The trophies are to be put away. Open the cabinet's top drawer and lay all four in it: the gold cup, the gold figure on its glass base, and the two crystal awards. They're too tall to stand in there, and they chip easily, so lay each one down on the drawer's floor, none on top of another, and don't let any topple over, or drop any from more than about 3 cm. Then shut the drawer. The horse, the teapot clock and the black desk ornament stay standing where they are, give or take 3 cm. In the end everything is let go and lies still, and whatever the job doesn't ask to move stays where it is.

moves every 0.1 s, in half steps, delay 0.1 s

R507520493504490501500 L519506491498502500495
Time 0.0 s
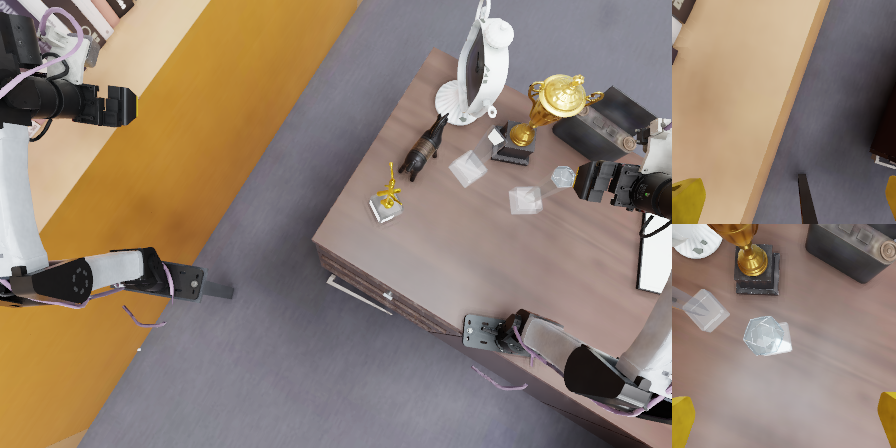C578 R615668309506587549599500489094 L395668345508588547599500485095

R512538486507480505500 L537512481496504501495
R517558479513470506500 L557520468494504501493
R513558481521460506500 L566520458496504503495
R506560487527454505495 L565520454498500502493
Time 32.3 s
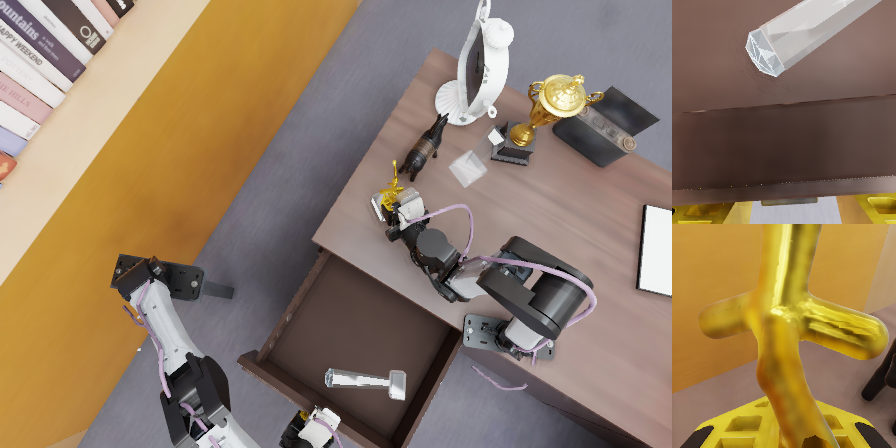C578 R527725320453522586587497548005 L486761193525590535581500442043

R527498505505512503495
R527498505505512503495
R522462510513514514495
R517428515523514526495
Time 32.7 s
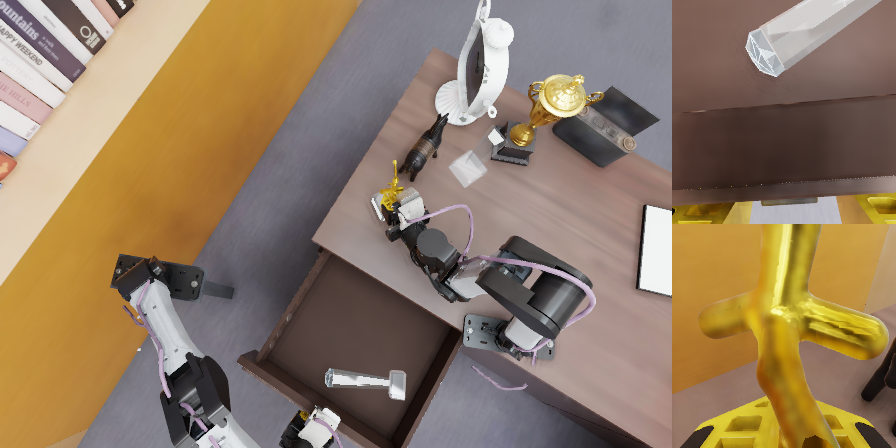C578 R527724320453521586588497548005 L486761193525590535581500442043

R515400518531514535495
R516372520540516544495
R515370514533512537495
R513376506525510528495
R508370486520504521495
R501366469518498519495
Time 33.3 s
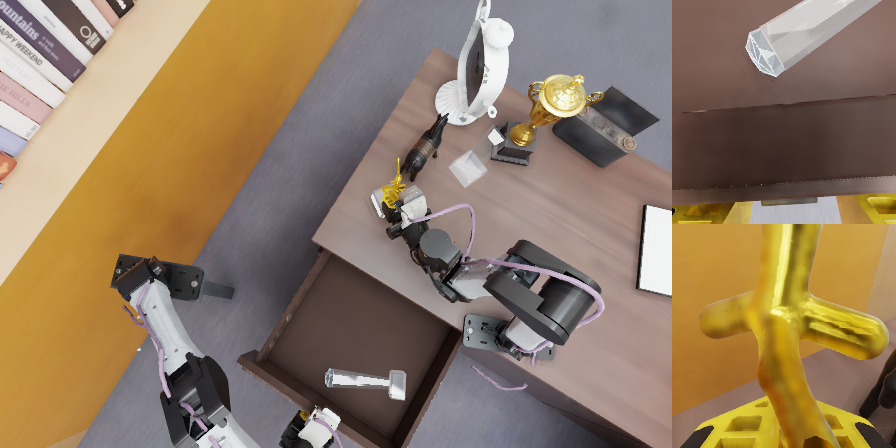C578 R527720321453517587588498548005 L486761193525590535581500442043

R489386449516492511495
R478414433511484504495
R475446425508482497495
R477462425507482493495
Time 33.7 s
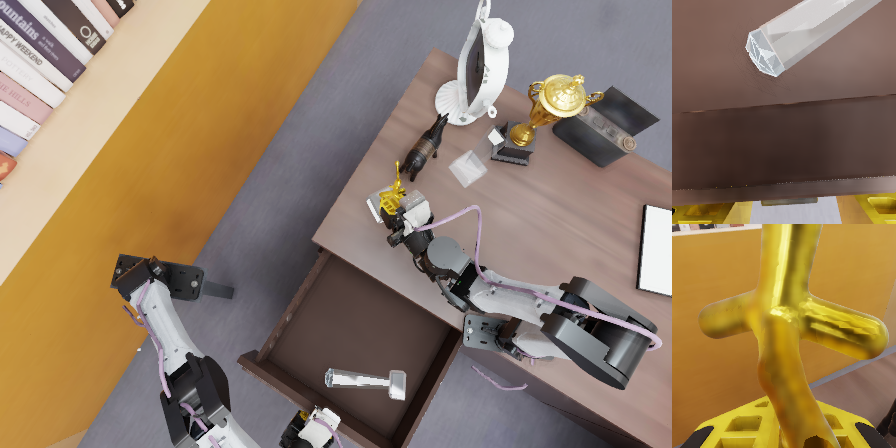C578 R523705313445514582583498556005 L486761193525590535581500442043

R475466427509482494495
R473462428511480496495
R471458430512480498495
R472454432512480500495
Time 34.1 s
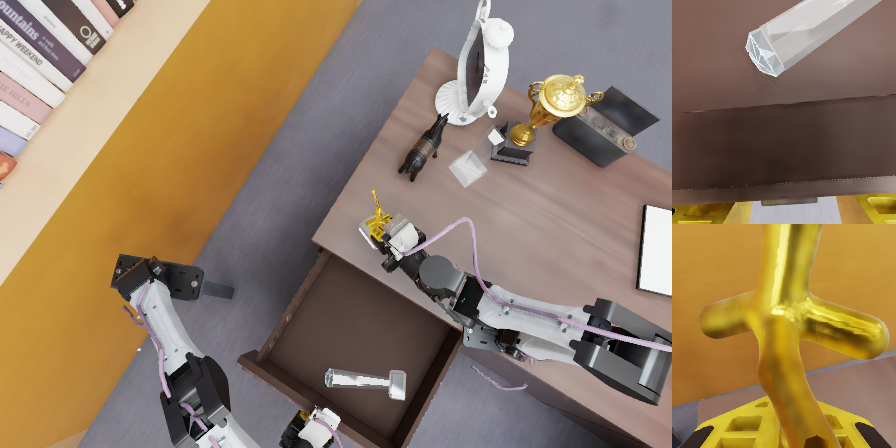C578 R518707301436523573574492567005 L486761193525590535581500442043

R468454433512480500495
R466452433511480502495
R462450434511480502495
R458442436511480504495
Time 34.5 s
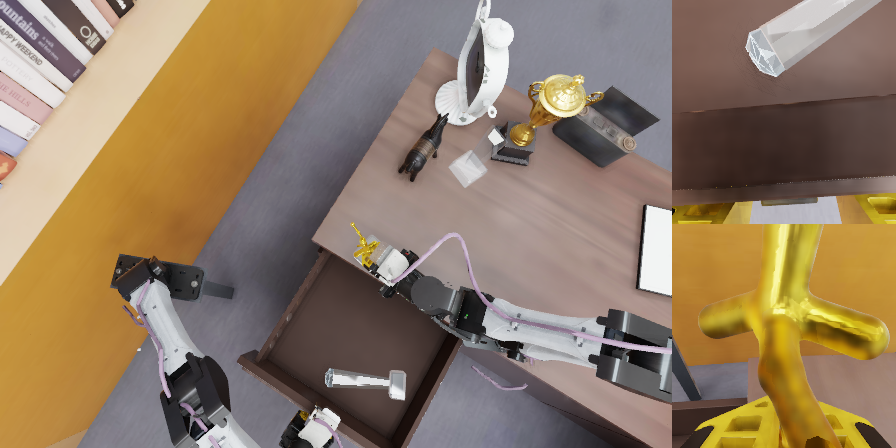C578 R513711285428535560559484579005 L486761193525590535581500442043

R455438439511478506495
R455440439511478506495
R459448438509476505495
R460458436506476501495
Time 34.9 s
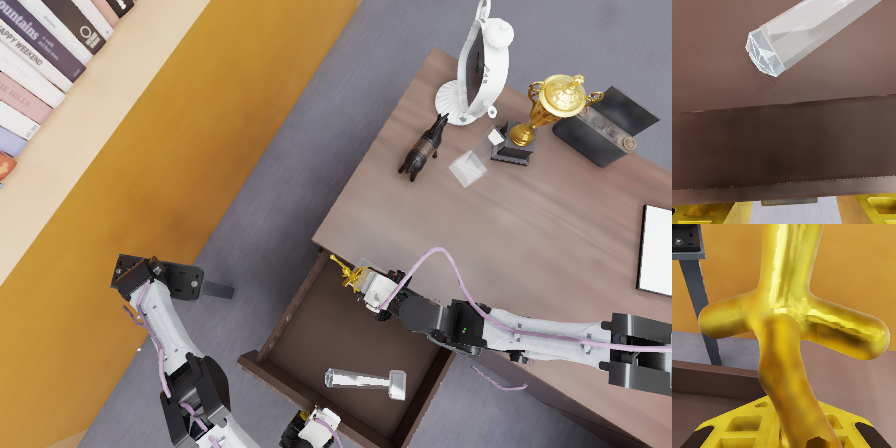C578 R508714272424544547543479588005 L486761193525590535581500442043

R465472441506476497495
R466486445505476495495
R471506452506476491495
R476522457506476487495
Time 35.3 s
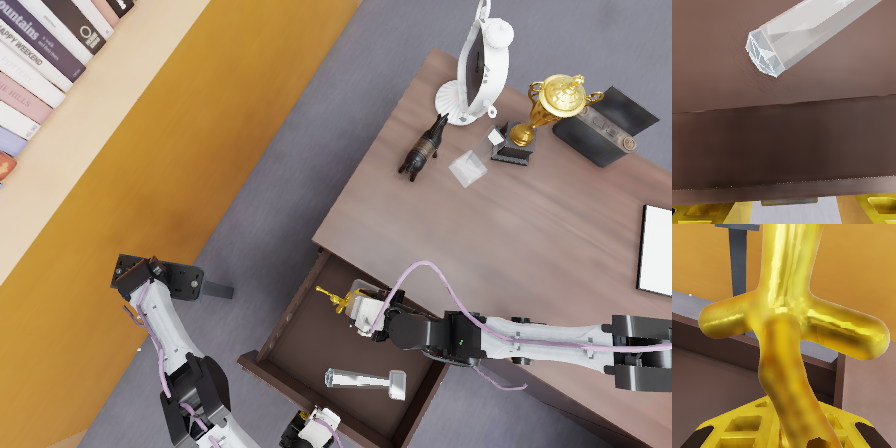C578 R505716262423553535527477593005 L486761193525590535581500442043

R483528462506476487495
R484528466504476487495
R482526469504476489495
R483530471504476487495
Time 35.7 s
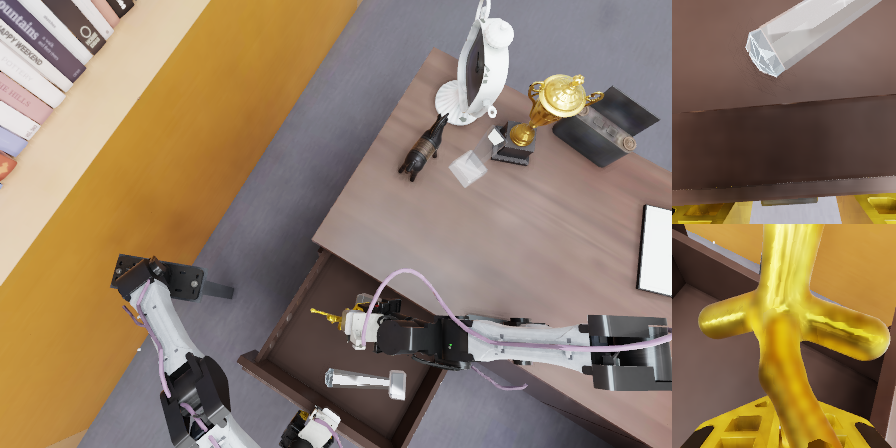C578 R507730254432569522507476597005 L486761193525590535581500442043

R487534472506476487495
R491538473505474485495
R498542476505476483495
R504544479503476481495
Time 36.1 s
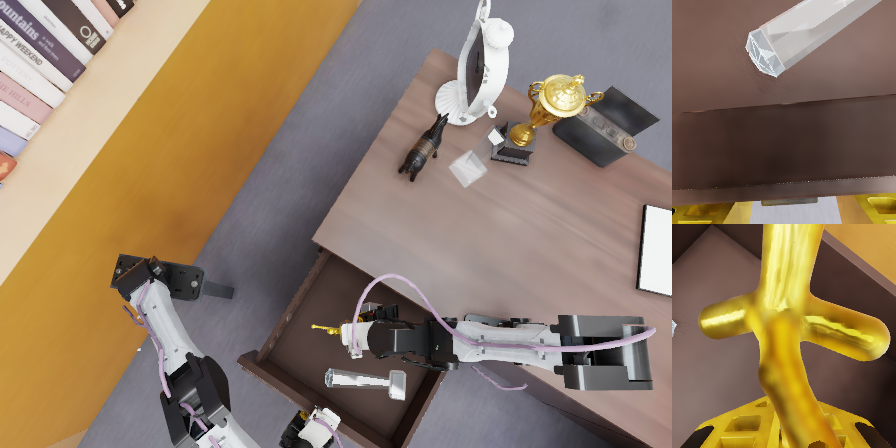C578 R510740249441580513492478597005 L486761193525590535581500442043

R509546482502476479495
R514548485502476479495
R505530493504482489495
R506526497504482489495
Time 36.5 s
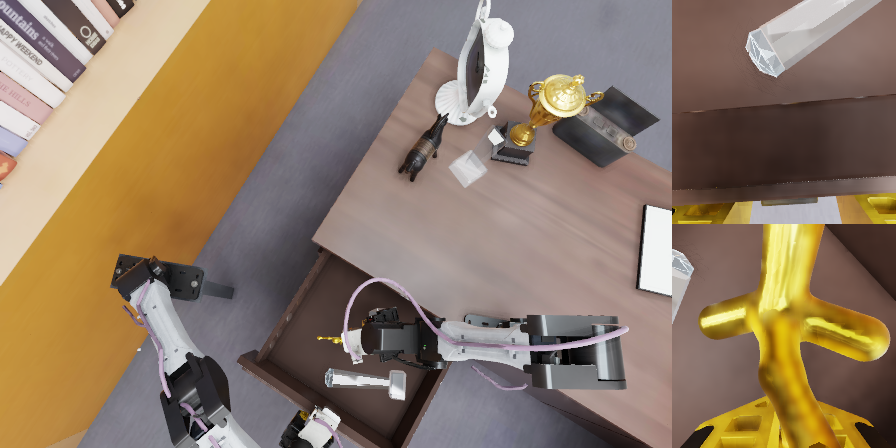C578 R516751245457590504475484596005 L486761193525590535581500442043

R506522499505484491495
R506526501506484489495
R505520503505488493495
R505516505505490493495
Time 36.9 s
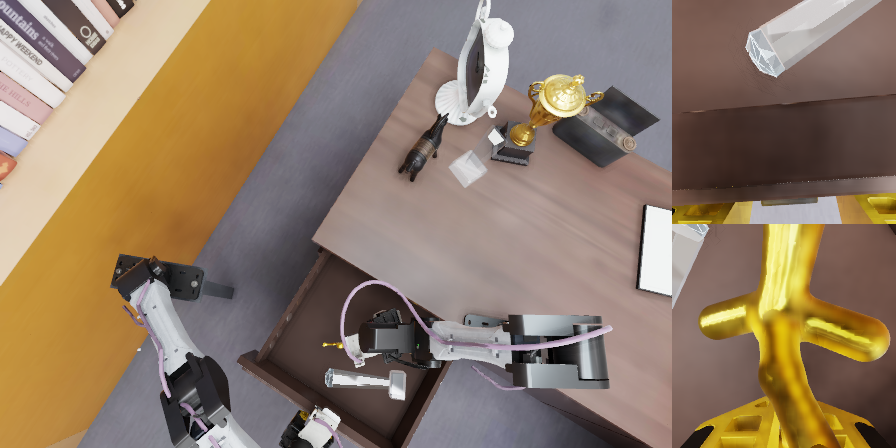C578 R519756243465594500466487593005 L486761193525590535581500442043

R501512506505492495495
R499514508506492497495
R502514510506492497495
R502512510506494497495
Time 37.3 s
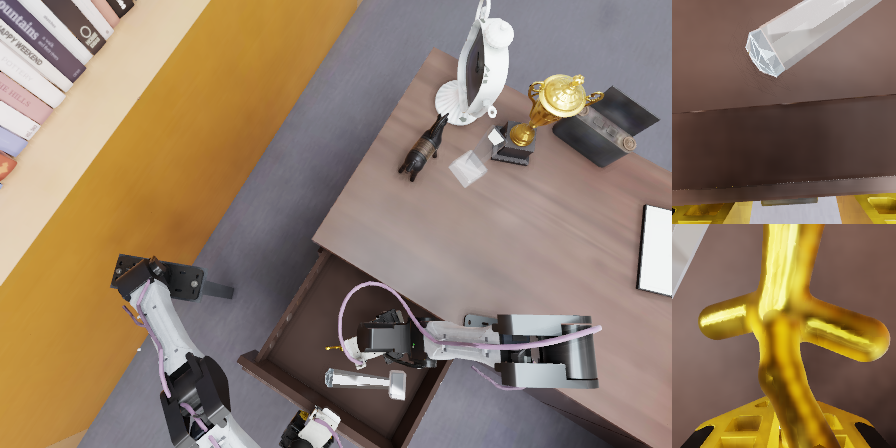C578 R520759242470595498461490592005 L486761193525590535581500442043

R502510510506496497495
R502512510506496497495
R504512510506494497495
R502510510506496497495
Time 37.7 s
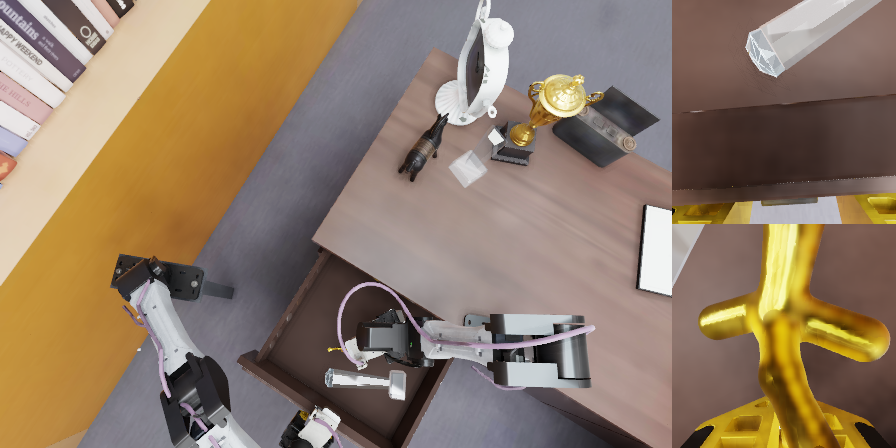C578 R522761242473596497458491590005 L486761193525590535581500442043

R500506510
R496502513
R496500513505500503495
R498500513
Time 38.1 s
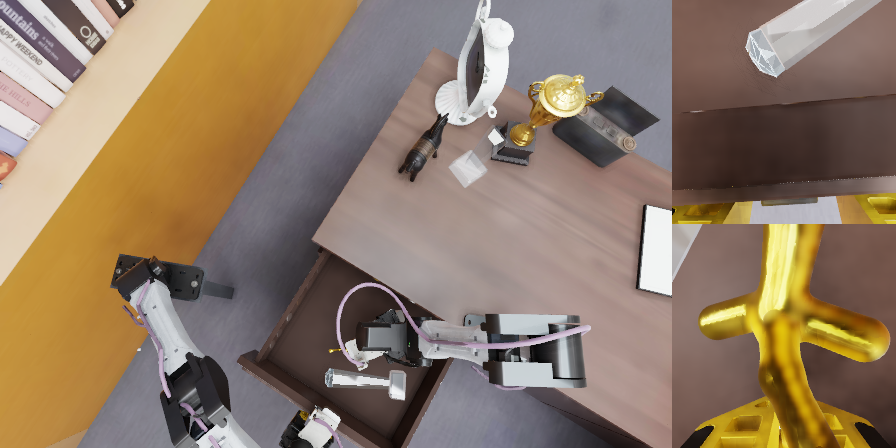C578 R522762242474597497457492590005 L486761193525590535581500442043

R498502511507500503495
R498502511507500503495
R498502511507500503495
R498502511507500503495
R498500511507500503495
R498502511507500503495
R498502511
R498502511
R500502510
R500502510
R500502510
R516508511509496492495
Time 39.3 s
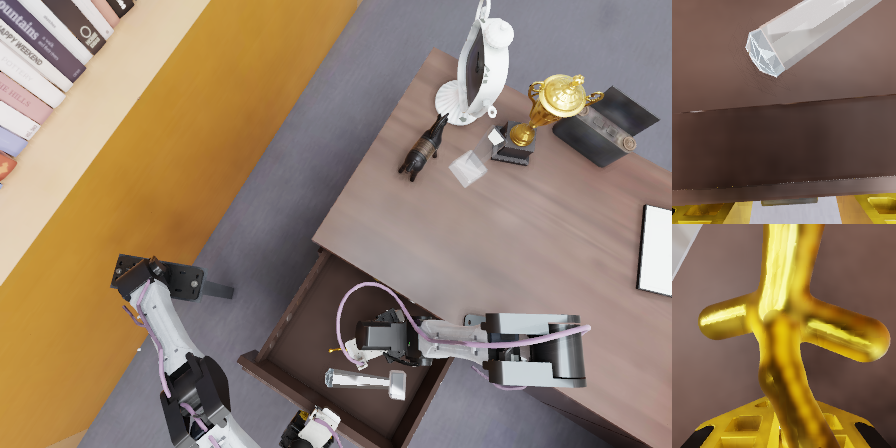C578 R522762242474597497456492590005 L486761193525590535581500442043

R535514516511490482495
R558522518513484471495
R575526521516478463495
R583526524517476456495
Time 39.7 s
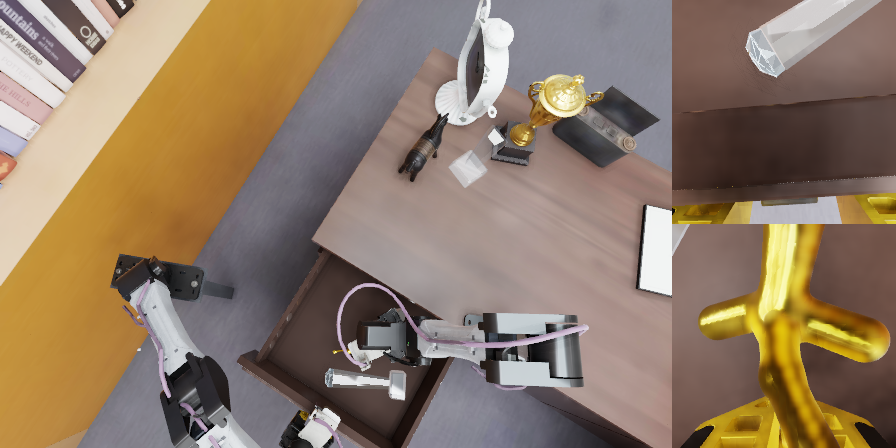C578 R525763243480598498451492587005 L486761193525590535581500442044

R590524525516474454495
R592524524516472453495
R598524523516472453495
R600528527516472451495
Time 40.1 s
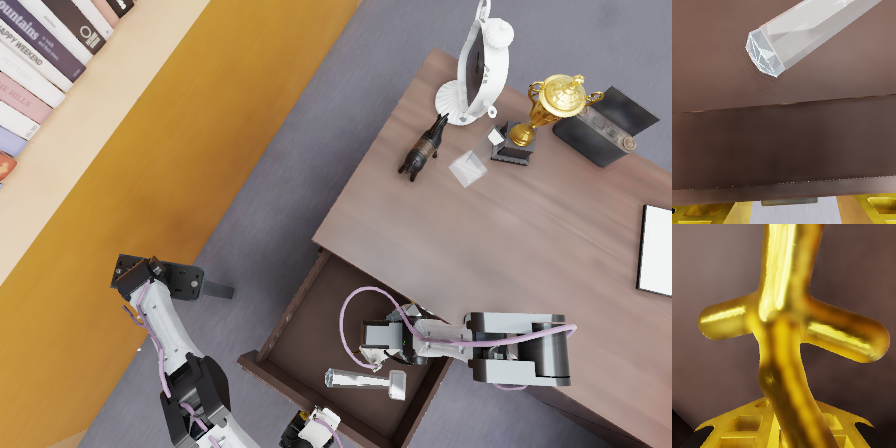C578 R535767244498600501440498580005 L486761193525590535581500442044

R603532529514472451495
R586540526511476459495
R569544524511482470495
R546538516507490481495
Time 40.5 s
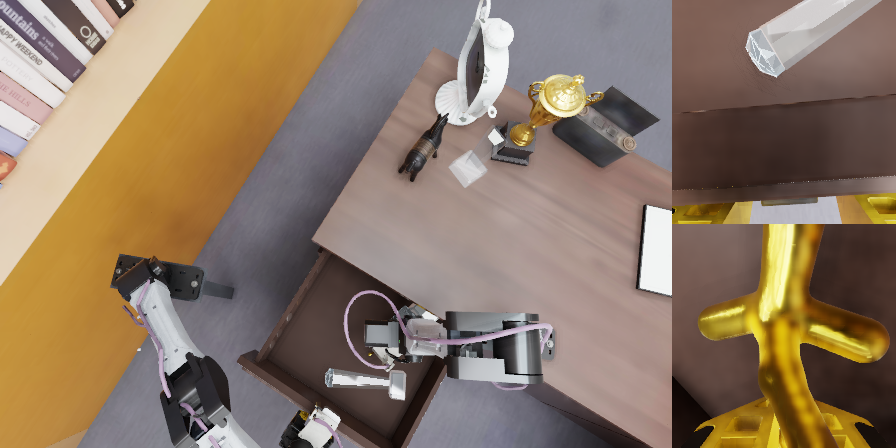C578 R544774246515599505431507572005 L486761193525590535581500442044

R526532512506494491495
R518520509503498495495
R515514505503498495495
R521510504503498493534
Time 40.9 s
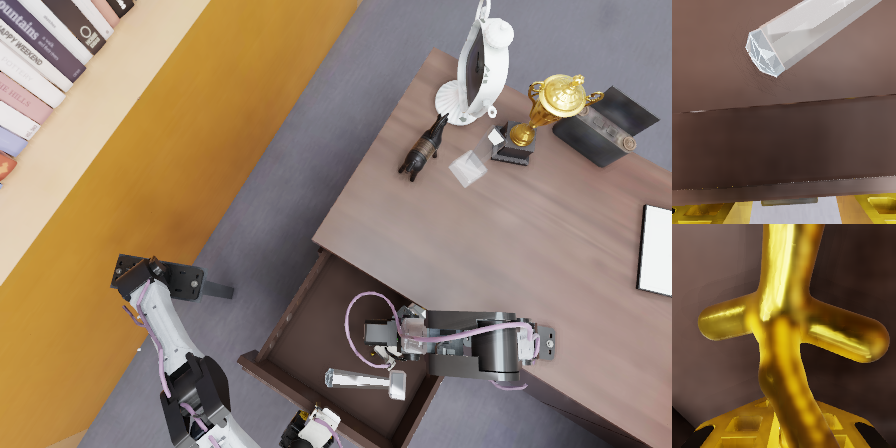C578 R545778246515599506429507570005 L486761193525590535581500442044

R521510504503498493534
R523508506503498493524
R527504505502498489500
R531500505502500489500
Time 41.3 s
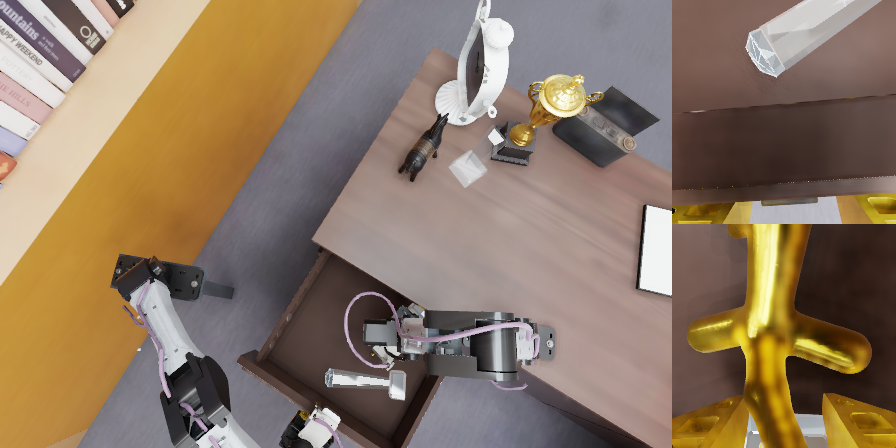C578 R544779247513599506429506570037 L486761193525590535581500442044

R533496504502500487500
R533472500500500486500
R532450496499500484500
R523424494500500486500
